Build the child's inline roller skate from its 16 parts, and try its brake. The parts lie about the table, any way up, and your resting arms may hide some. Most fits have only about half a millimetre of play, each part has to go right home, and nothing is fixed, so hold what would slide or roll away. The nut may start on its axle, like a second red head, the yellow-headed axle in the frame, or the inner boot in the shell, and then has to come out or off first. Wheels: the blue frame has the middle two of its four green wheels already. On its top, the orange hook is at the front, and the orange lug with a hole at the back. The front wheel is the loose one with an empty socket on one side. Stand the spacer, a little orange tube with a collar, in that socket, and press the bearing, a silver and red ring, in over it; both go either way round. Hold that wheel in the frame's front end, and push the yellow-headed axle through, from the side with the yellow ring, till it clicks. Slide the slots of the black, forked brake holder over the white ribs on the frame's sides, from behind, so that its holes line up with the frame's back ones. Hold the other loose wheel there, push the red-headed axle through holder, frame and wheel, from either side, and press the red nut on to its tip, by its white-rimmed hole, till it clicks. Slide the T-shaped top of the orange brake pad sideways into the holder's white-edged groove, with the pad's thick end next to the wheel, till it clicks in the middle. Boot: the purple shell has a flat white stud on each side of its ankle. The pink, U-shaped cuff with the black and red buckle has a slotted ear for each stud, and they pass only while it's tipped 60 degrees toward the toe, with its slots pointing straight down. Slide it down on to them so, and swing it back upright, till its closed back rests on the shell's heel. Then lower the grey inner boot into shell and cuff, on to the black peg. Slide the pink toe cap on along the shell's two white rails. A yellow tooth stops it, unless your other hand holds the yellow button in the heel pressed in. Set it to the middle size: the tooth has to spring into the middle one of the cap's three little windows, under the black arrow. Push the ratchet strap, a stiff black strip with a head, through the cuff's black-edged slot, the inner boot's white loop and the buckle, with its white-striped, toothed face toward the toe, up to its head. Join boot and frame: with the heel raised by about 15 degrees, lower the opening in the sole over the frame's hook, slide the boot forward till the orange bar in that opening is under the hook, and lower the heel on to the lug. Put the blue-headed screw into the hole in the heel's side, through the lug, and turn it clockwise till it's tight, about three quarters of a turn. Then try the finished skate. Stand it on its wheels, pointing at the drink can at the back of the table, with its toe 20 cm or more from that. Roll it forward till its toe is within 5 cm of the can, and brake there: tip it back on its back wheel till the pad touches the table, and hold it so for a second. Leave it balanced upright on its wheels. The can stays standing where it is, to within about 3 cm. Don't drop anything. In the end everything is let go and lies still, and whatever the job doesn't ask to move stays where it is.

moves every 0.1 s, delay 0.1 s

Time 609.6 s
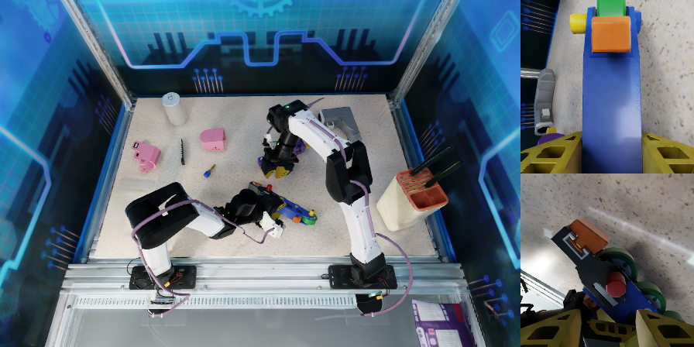C561 R508718366467586462587544523035 L519732346580547537471585455033

R502500500
hold
hold
hold
hold
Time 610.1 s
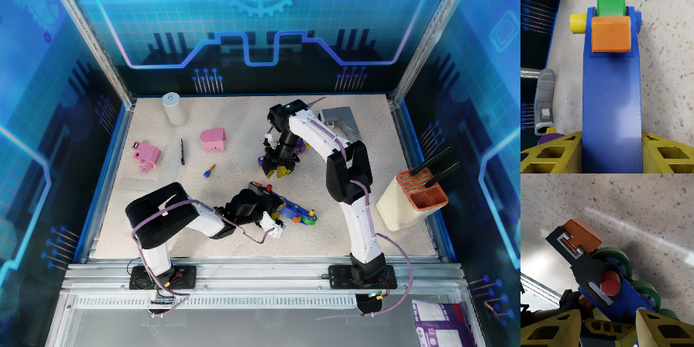C561 R509718366468587463588542524035 L519732346580547537471585455033

R500499502503496501510 L500499501495500502490
R500499505505492501510 L501498502492500504490
R500499508508487502506 L503496501487499507490
R500499511511484503500 L504494501483498508490
R501501511512480502500 L503495496480496509490
R501502512513478502500 L503494492478494508490
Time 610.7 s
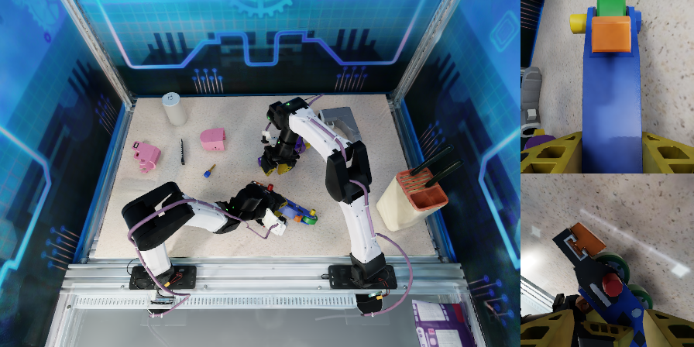C561 R509717369470589466583542537044 L520732347576556533465578448033

R500501514514476502500 L503493485477492508490
R500501514514475502500 L502493482477490508490
R500502514514475502500 L502492478477489507490
R500502513514474501500 L502491477478488507490
R499502513514474500500 L501489478478488507490
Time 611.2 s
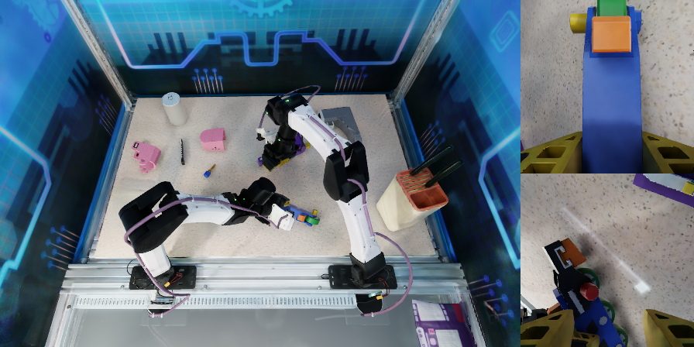C561 R511717375475593474568536564044 L522732344566571525465558427033

R498502514514473500500 L501487479479487507490
R497501514514473500500 L499487480480487507490
R497501513513472500500 L499487480480487506490
R497501514513472499500 L499487480480488505490
R496501514513472499500 L500487480480489504490
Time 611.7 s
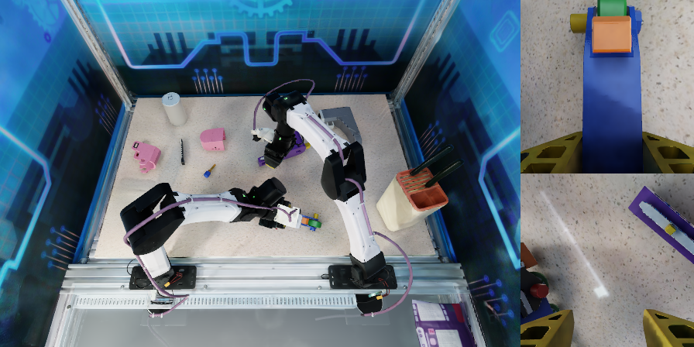C561 R512717380481597483545524586044 L522731337556581515475534409033

R496502514513472498500 L501487478480490503490
R496502513513472497500 L502488478480490502490
R496501515513472497500 L503489477483490501490
R496501517514472497500 L504490477485491500490
R495500518514472497500 L504492477490492499490
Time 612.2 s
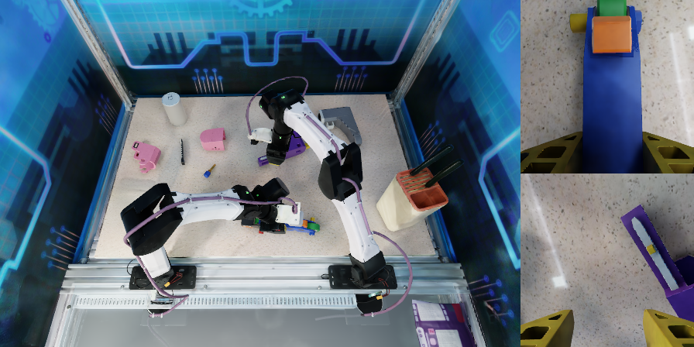C561 R512717385488599492515510598044 L520731331550587503490510401033

R495501519514473497500 L503493478493493499490
R492500517511480498500 L501493482496496498490
R491500517511481498500 L499493488498498498490
R491501517511481498500 L498493493
R492501514509483498500 L499493494
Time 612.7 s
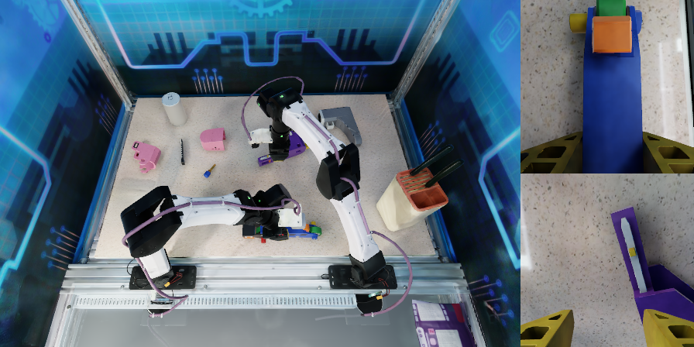C561 R513716389494600499489500599044 L521731326550587500499501400033

R491501515510483498500 L499495494
R491500516510483498500 L499497494
R491501514509486499500 L500497495
R491500513508488499500 L500499495
R490500514508489500500 L500501496
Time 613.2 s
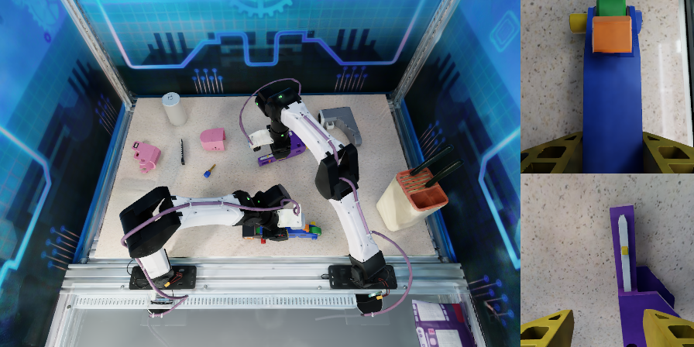C561 R514716391497600505471495595044 L521731326551586501499501400033

R490500512507491500500 L500501495
R490501510506494501500 L499501495
R490501509506496501500 L499501496
R489501508505498502500 L498501496
R490501507505498502500 L498501495
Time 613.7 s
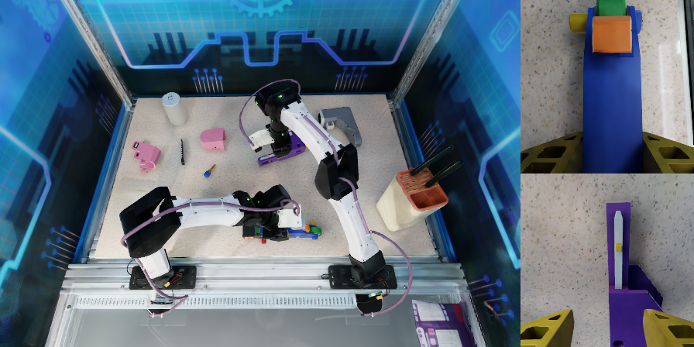C561 R514716393498600507463492593044 L521731326551586501499501400033

R490501506504499502500 L498501495
R492502504503499501500 L498501496
R495502502 L499501496
R498502501 L499501497
R501502501 L500501497
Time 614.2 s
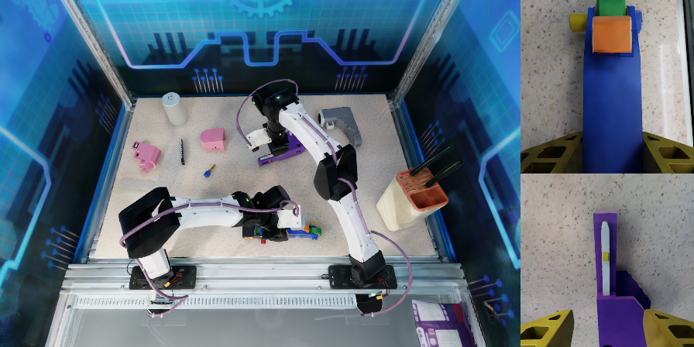C561 R511716394496599511462488592044 L521731325552586501499502400033

R501503500 L500501498
R501502500 L500501498
R501502500
R501502499
hold
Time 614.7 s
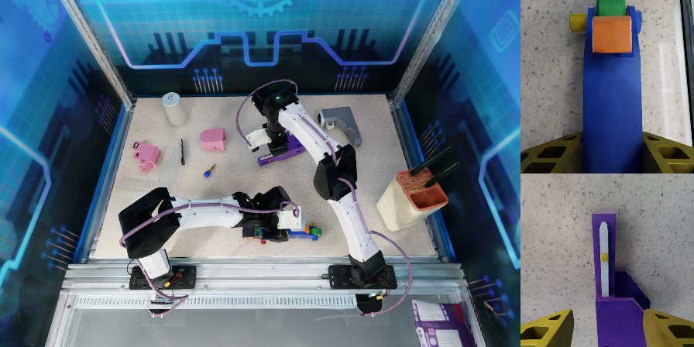C561 R511717395496599511462488592044 L521731325552586501498503400033

hold
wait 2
R500505499
R499511500
R497517500500500501500 L499501500499500501514
R495516501
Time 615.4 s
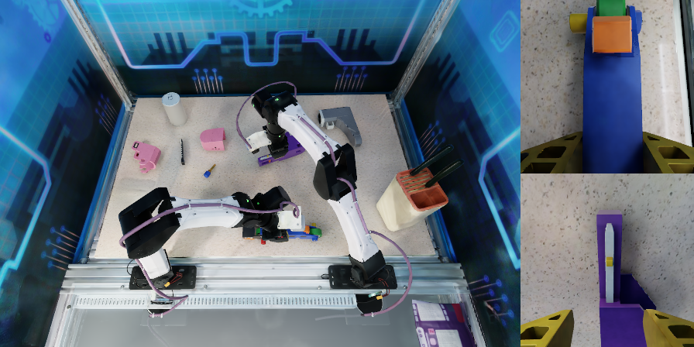C561 R512720394497600509462490592044 L521731325551586501498503400033

R494513502502500503500 L500500500500500500519
R492507504503500504500 L504496505501499499508
R492498505504500504500 L506495507502499498505
R493494504503500504500 L507494509503499497500
R495492502503500503500 L502483509503499497500
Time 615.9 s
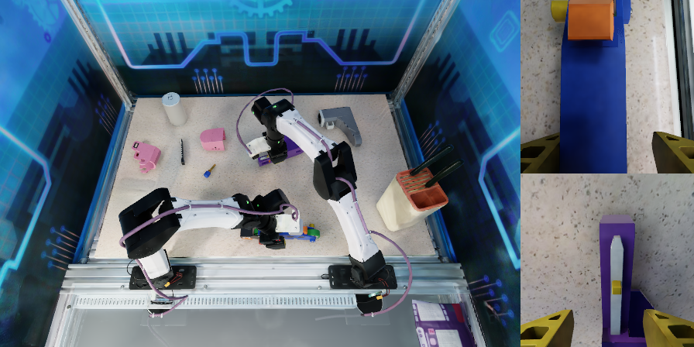C561 R511727394498600509462491592044 L519734322548588497496499400053

R496492500502500503500 L497473509503499497500
R496493500 L494465507503499497500
R496492499 L493458507503499496500
R496491499 L496456507503500495500
R497490499 L499461507503500495500
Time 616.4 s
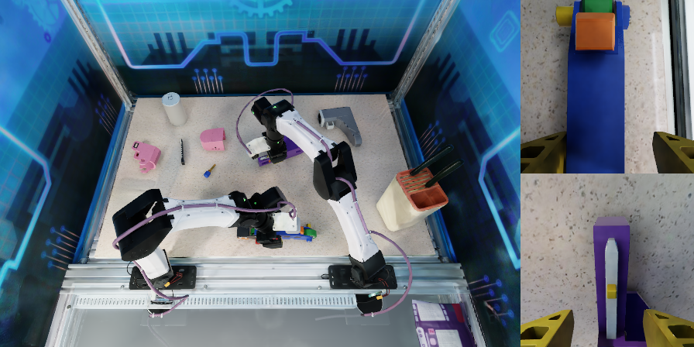C561 R511728395497600509462491592044 L516728322547588497498498400054

R497489499 L499468507503501495500
R497489499 L498472506503501496500
R497492499 L499472507504501496500
R498496499 L501470507504501495500
L501469508504501494500
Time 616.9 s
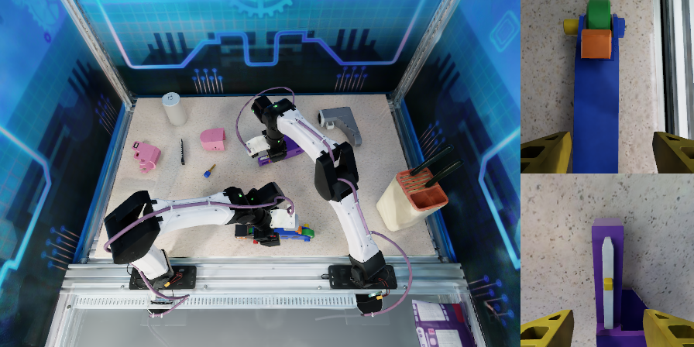C561 R510725395495599511462488592044 L514725322546589496498497400054

R500503500 L501469508504501494500
R500503500 L501472508504501494500
R501503500 L503475507505501494500
R501503500 L504477507505501494500
R501503500 L504478507505501494500
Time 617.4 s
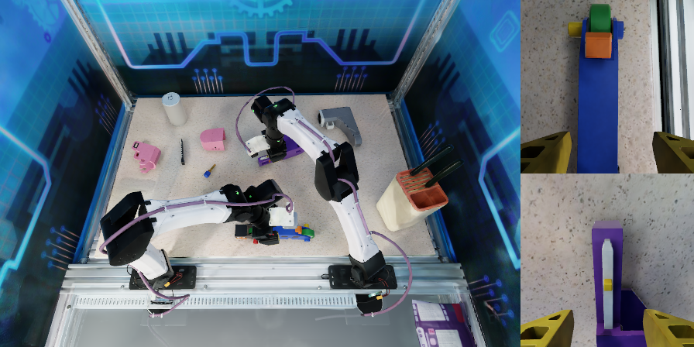C561 R510725395495599511462488592044 L513722322546589496498497400054

R501503500 L504479507505501494500
R501503500 L504479507505501494500
R501503500 L504481507504500495500
R501502500 L504487506503500497500
R501502500 L502496503
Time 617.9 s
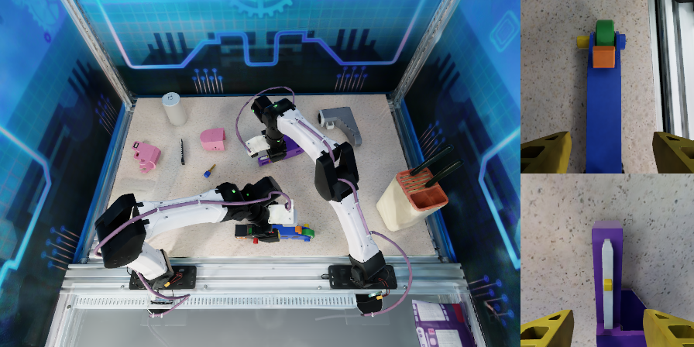C561 R510725395495599511462488592044 L514717323550587499497500400054

R501502500
R501502500 L498503501
R500502500 L498503501
R501502500 L499503501
R501502500 L499502501
R500502500 L499502501
R500502500 L499502501
R500502500 L499502500
R500502500 L499502500
R500502500
R500511501500500499492 L500502500
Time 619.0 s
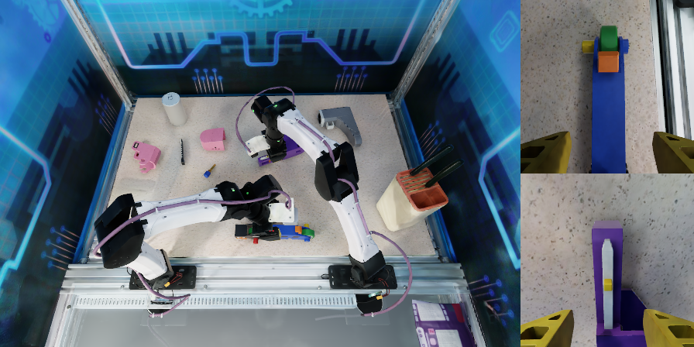C561 R510725395495599511462488592044 L514716324550586500497502400054

R499519503500500499492
R499527503500500499494
R498528505
R498524505
R498521506
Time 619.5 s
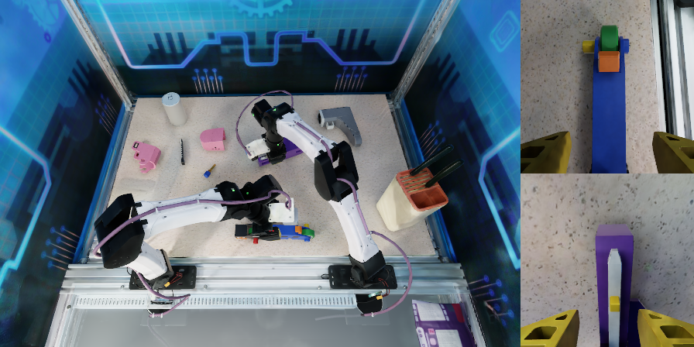C561 R510730394495599510462489592037 L514716324550586500497502400054

R498518506
R499517505
R499516504
R500517503
R500517503
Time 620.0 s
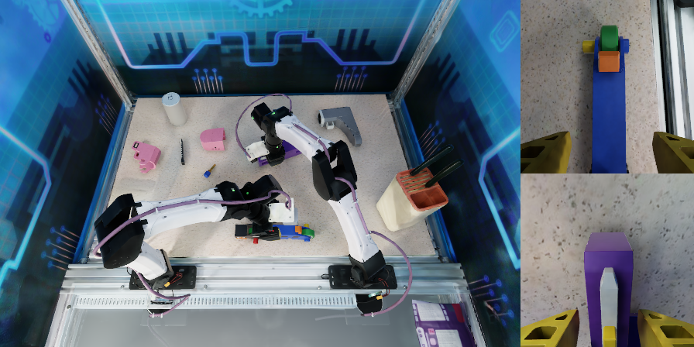C561 R509735395495599511462488592037 L514716324550586500497502400054

R500517503
R500516502
R501513502
R501510502
R501509502
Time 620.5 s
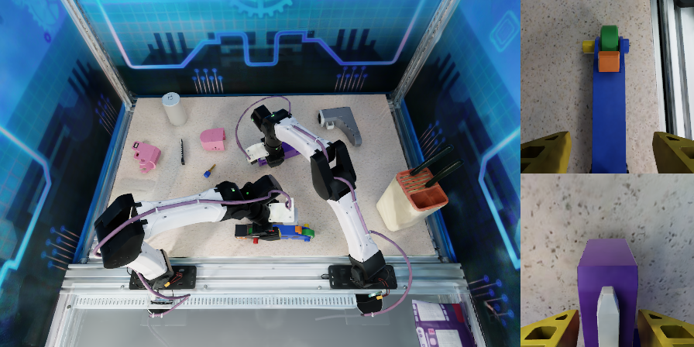C561 R509737396495599511462488592037 L514716324550586500497502400054

R501508501
R501508501
R502507501
R502505501
R502503501
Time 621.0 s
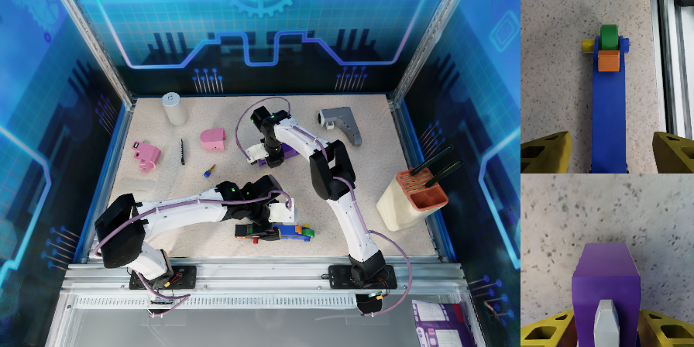C561 R509739396495599511462488592037 L514716324550587500497502400054

hold
hold
hold
hold
R500499499500500500471
R500500499500500500471
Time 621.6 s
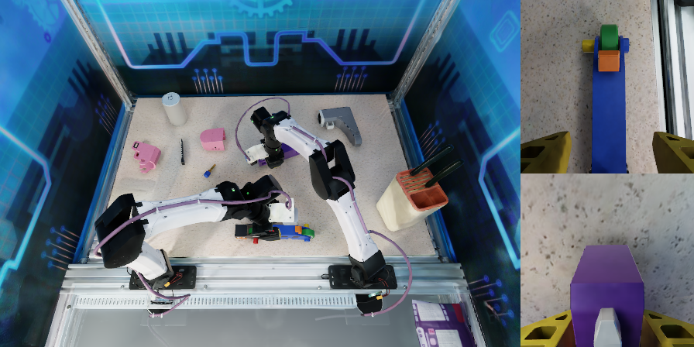C561 R509740396495599511462488592030 L514716324550587500497502400054

R500492499500500500485
R500485499500500500489
R500478499500500500489
R501471499500500500489
R500466501
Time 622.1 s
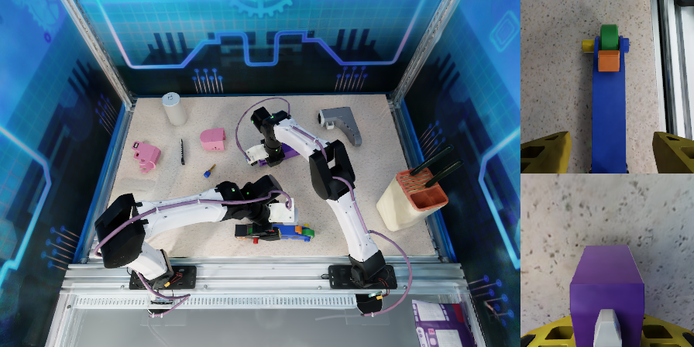C561 R509739395496599510462489592020 L514716324550587500497502400054

R499465502
R499472500
R500479499
R501485498
R500485500
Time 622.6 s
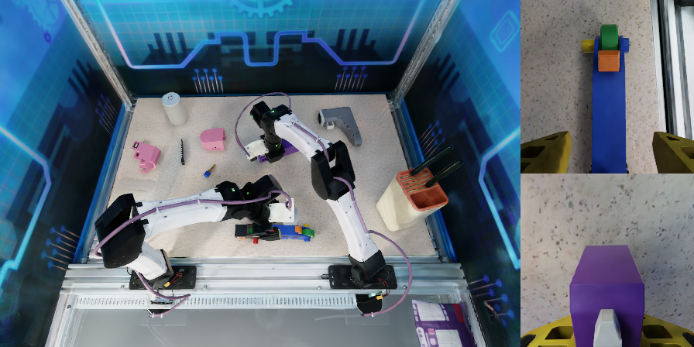C561 R509734396496599510462489592020 L514716324550587500497502400054

R499485501
R499484501
R499486502
R499489501
R499492501
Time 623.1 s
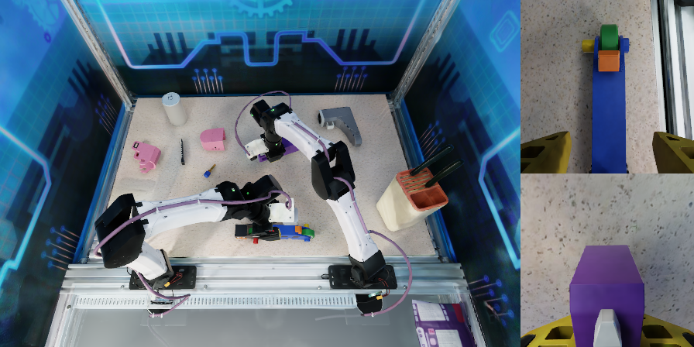C561 R509732396496599510462490592020 L514716324550587500497502400054

R500494500
R499495500
R499496501
R499496501
R499496501
R499496501
R499496501
R500496501
R499496501
R499496501
R499496501
R499496501
R500497500 L496496506497497500539
R500499500 L492493513494493500539
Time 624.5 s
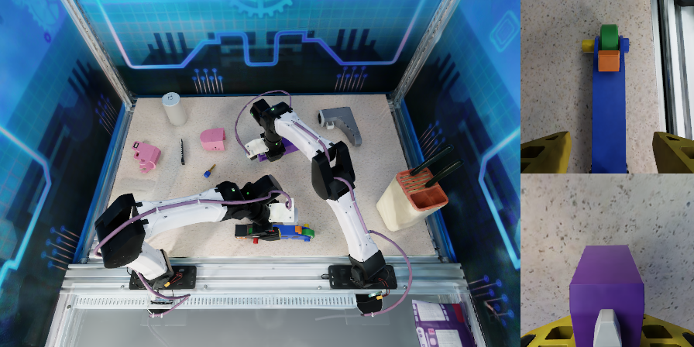C561 R509731396496599510462490592020 L514716324550587500497502400063

R503499504503503501490 L487487521489489499521
R505501508505507502490 L485481524486486499500
R510503512508511504490 L485475525483485498500
R513505515511514506490 L484474524481485498500
R517506515513515508490 L482475523479484498500
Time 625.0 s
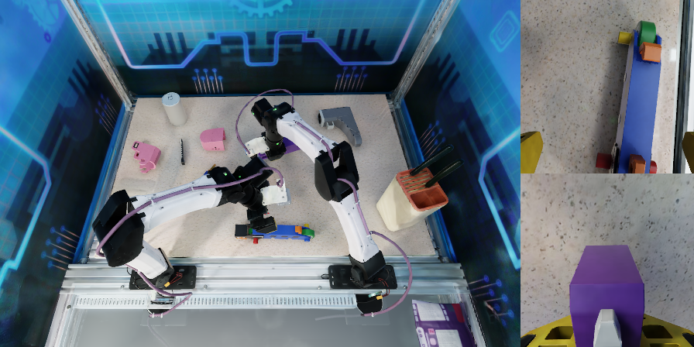C561 R510729395494599513466486593020 L509712335551586500514492401092

R519504517516516510490 L480476522478484499500
R516504509516510512490 L480476521477483499500
R511504501516505513490 L480475521477483498500
R502503490515496513490 L479475520477483498500
R494502483514489513490 L478475519476483498500
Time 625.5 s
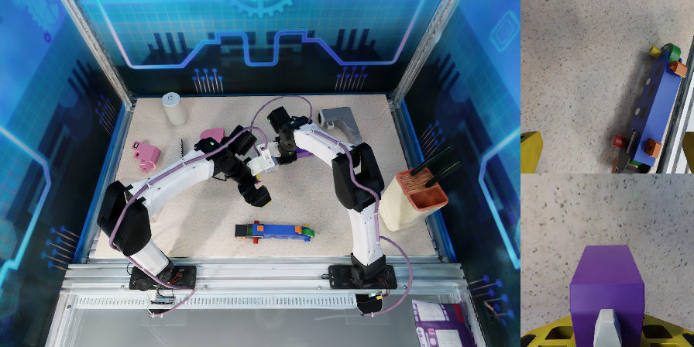C561 R519730392487596526480472594020 L501704349554584495536471411092

R484501478514482513490 L479474519476483498500
R478500476515477511490 L479474518476483498500
R472498475516475509490 L480475516477484497500
R466496473517473507490 L481476514477484497500
R465493474518474506490 L485480509478486498500
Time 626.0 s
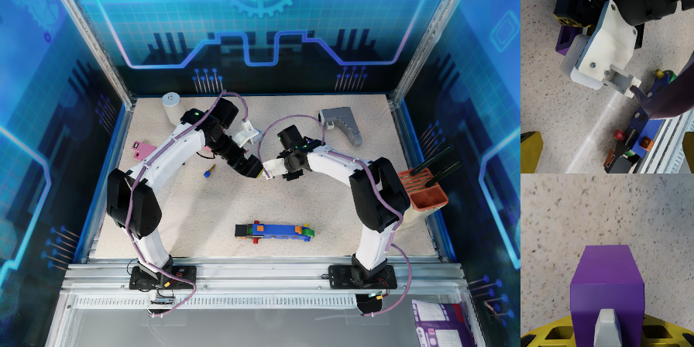C561 R518730380473590534467458585020 L493695363558581492554454430092

R466492475518475506490 L488482507480488498500
R468490476519476505490 L494489499483491498500
R468489475520476505490 L498494495486494498500
R468488475521477505490 L503500491489496498500
R469487475522479505490 L507502492492497498500
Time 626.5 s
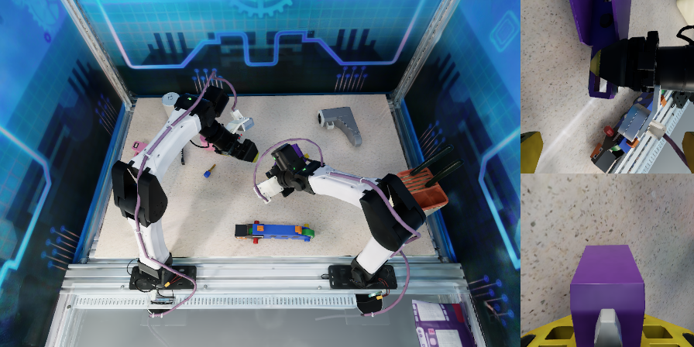C561 R508726367459582539446444563020 L490692368560579488563444446092

R472485478523481505490 L507501493494498497500
R475485482522484505490 L505501493495499497500
R481487490519488505490 L505500493496500497500
R484489494517491504490 L505498494497501497500
R486491495515493504490 L505497495497501497500
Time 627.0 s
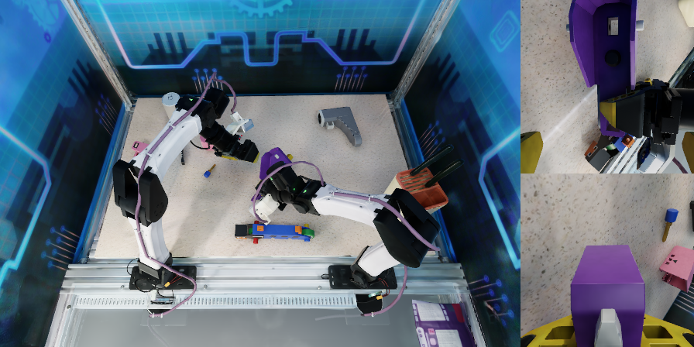C561 R500721356446573542437432537020 L490693368560579486565442450092

R488492495514494504490 L505497495497501497500
R489493496512495504490 L504498495497501498500
R491494500510496504490 L503499496
R491494500510497504490 L501500497
R492495499510497504490
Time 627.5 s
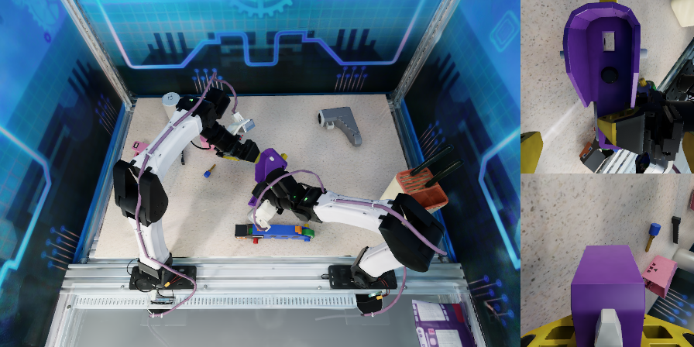C561 R497719352442568544436428527020 L491692367562577484563440451092

R492495497510496504490
R492494497510496504490
R493495500508497504490
R493496502507498504490
R494498504506499504490
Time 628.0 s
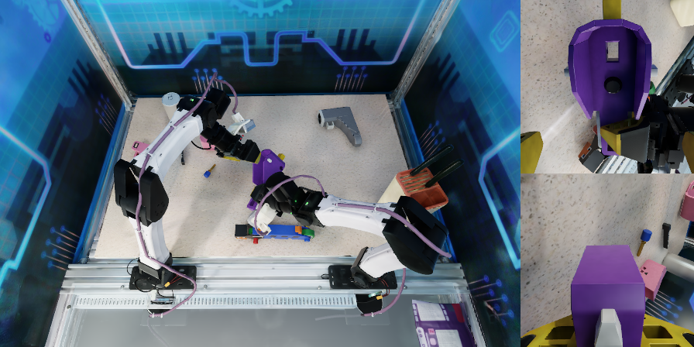C561 R496718350440566545435427521020 L492693367562577484562439451092

R495499503506500504490
R495499503506500503490
R495499503505500503490
R495498504505500503490
R495496505504500504490
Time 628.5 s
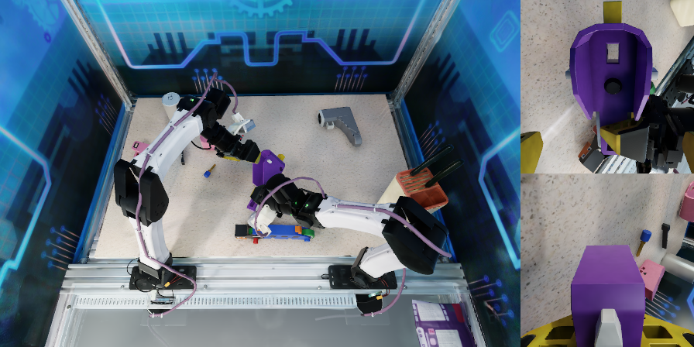C561 R496718350439565546435426519020 L492693367562577484562439451092

R495496504503500503490
R496497503502500502490
R497499502
R498501501
R499503500
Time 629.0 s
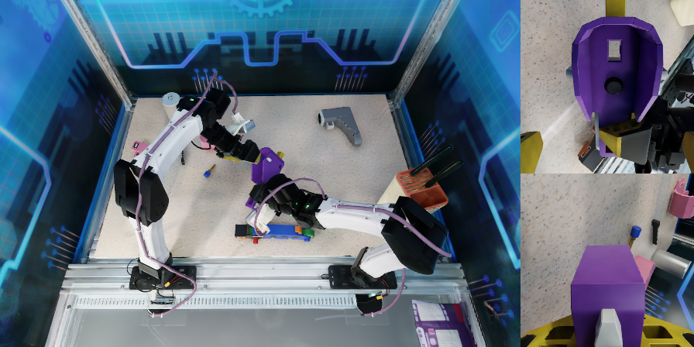C561 R495716351437561549438423516020 L492692367562577484562439451092

R500504500
R500504499
R500502499
hold
hold
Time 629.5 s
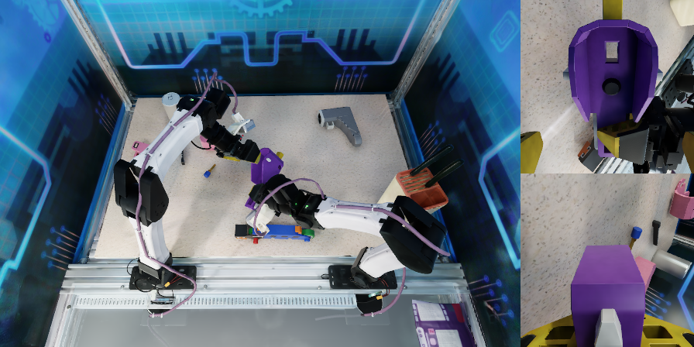C561 R494717351437561548438423516020 L492692367562577484562439451092

hold
L505506499
L510512497
L514517496
L516522496
L511517500
L510515503
L509514504503500500500
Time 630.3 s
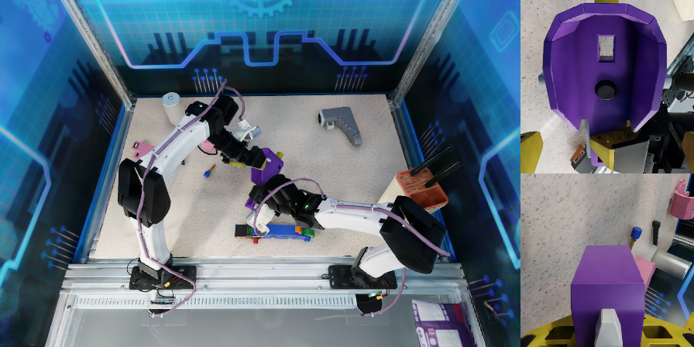C561 R494717351437561548438423516020 L496697364561577481562438453092

L508514502
L508514501
L507516501
L507516502
L506514503
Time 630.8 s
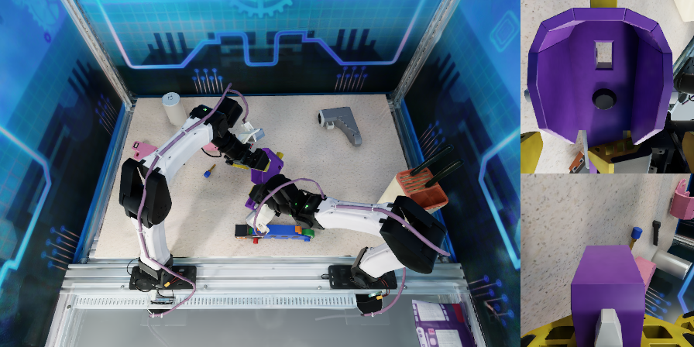C561 R494717351437561548438423516020 L498699363561577481562438452092

L506514503
L506515502
L506516501
L505514501
L503511503
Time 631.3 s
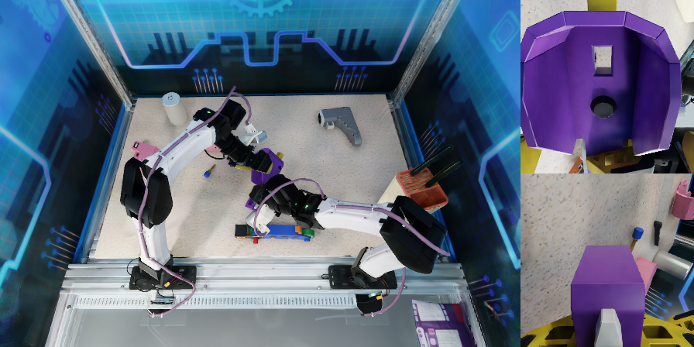C561 R495717351438561548437424516020 L500701363561577481562438452092

L502510503
L501510503
L501508502
L501505502
L501501501
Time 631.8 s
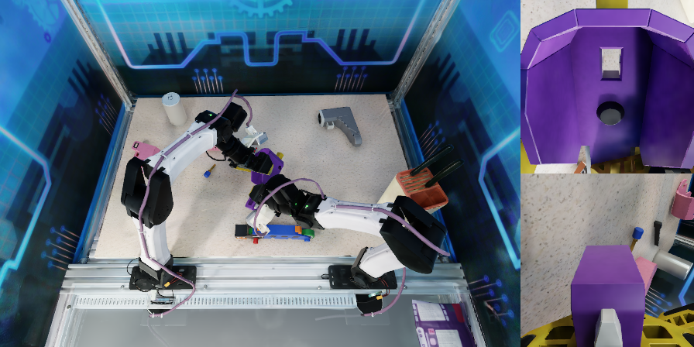C561 R495717351438561548437424516020 L501704363561577482563439451092

hold
hold
L500500499500500500460
L499500499500500500460
L499499499500500500474
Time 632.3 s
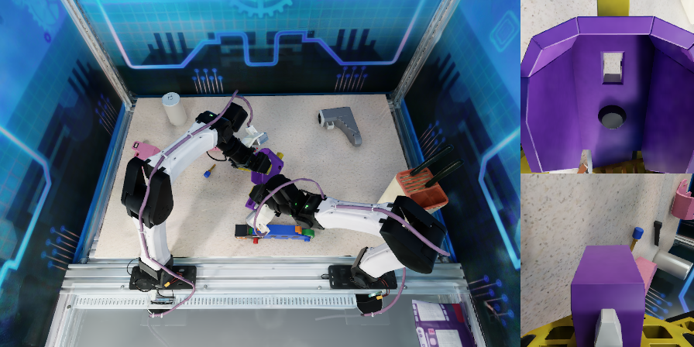C561 R495717351438562548437424516020 L501704364561577483563439451068

L500499499500500500487
L500499499500500500487
L500499499500500500487
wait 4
R500499501500500501517
R500499501500500501517
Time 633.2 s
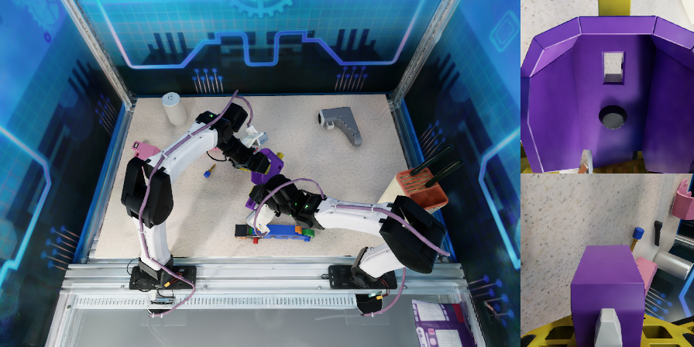C561 R495718351438562548437424516022 L501704364561577483563440451062

R500499501500500501513
L500496501
L500495501
L500495501
L500495501
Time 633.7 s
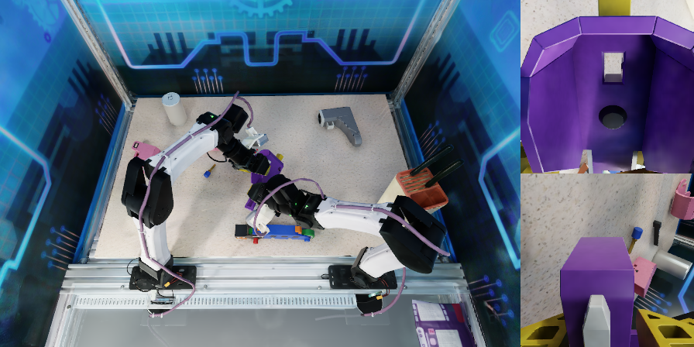C561 R495717351437561548438423516035 L501705363560578482563440451062

L501495501
R505495495 L501495501
R511490490 L501496501
R518484485 L501496501
R525483481 L501496500
R527482480 L500497501
R526483479 L499499502
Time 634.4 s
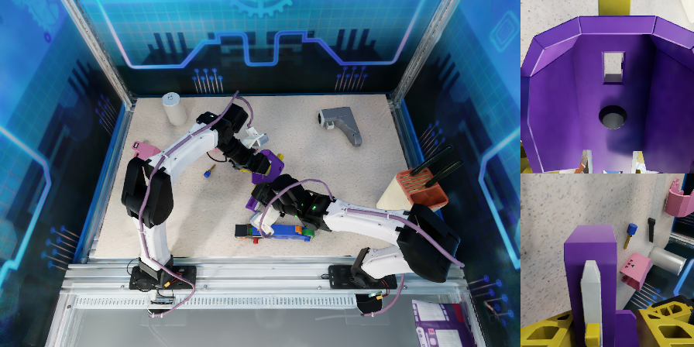C561 R499712348437560549438423516035 L501704363561577481562438452062

R523486481 L499499502
R521490482 L498501502
R517504485497499495500
R513514487495499494500
R510517490495500494500
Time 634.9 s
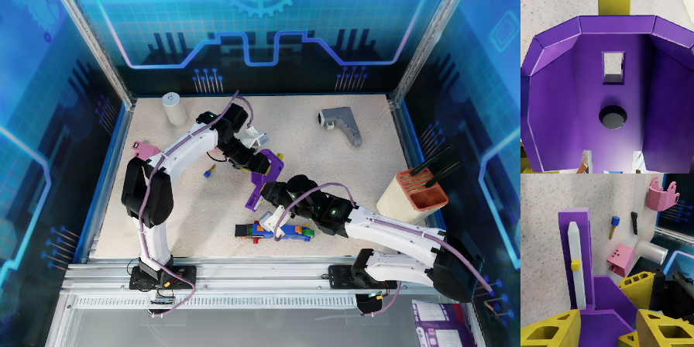C561 R504702344434556551442420513035 L501704363561578482563440451062

R508515491496500495500
R507514492497500495500
R507513492497500496500
R507512494497500496500
R506509496498501497500
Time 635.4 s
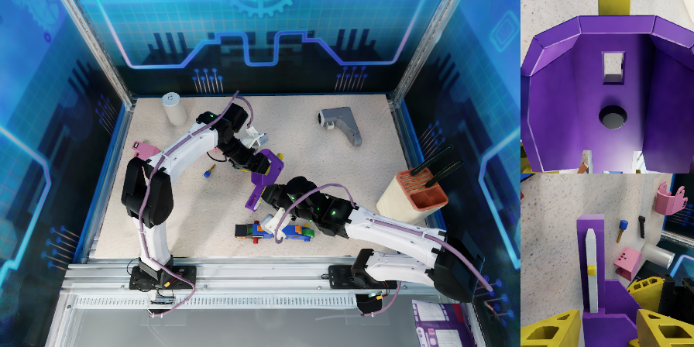C561 R505704343436559549439422514035 L501705363560578482563440451062

R503505498
R502502500
hold
hold
hold
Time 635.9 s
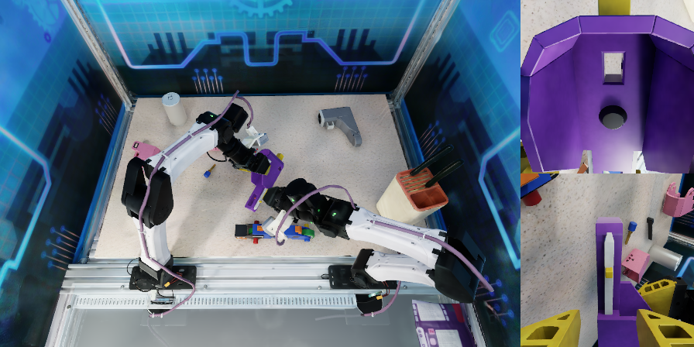C561 R506706342437561548437424516035 L501705363560578482563440451062

R512496502500503500500 L499502499502503502490
R523492503500505500500 L497506498504507504490
R536488504500508500500 L495510496506511507490
R543488506499510499500 L493514495508513509490
R534496504498507498500 L493516494505511509490
R533499502497506497500 L491521492505513512490
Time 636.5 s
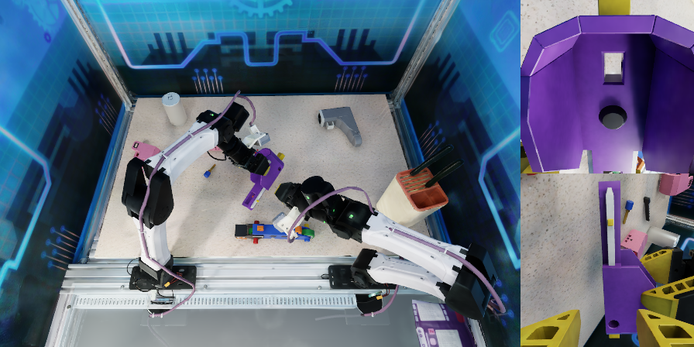C561 R516700343440558555441421519035 L500704364557581484560446440062

R534500502497506496500 L489524492506515514490
R535497502497506497500 L488527491508518516490
R530495500498504498500 L487531490508520517490
R516498497498500498500 L485533491508520518490
R504499496498497498500 L484535491508520519490
